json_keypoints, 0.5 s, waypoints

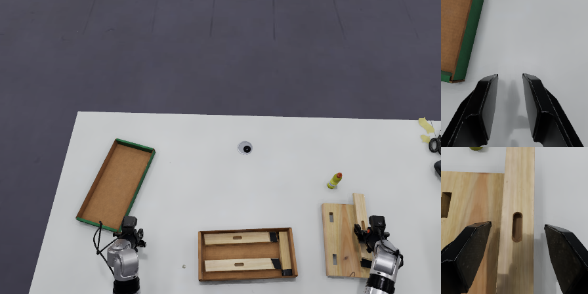R 295 -406 59, 65 -4 -76, -7 -100 0, 52. L 278 324 68, 54 -3 -84, -5 -100 0, 24. Camera 42 37 1137, 45 2 -89, 1 -100 -2
{"right": {"points": [217.4, -401.1, 150.9, 297.4, -370.4, 59.5, 292.6, -442.0, 59.4]}, "left": {"points": [212.5, 327.1, 168.6, 276.5, 302.1, 67.8, 278.8, 346.1, 68.0]}}

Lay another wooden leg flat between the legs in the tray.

{"right": {"points": [217.4, -398.7, 137.0, 295.1, -387.4, 44.8, 293.2, -419.2, 44.9]}, "left": {"points": [212.5, 327.1, 168.6, 276.4, 302.1, 67.8, 278.7, 346.0, 67.9]}}
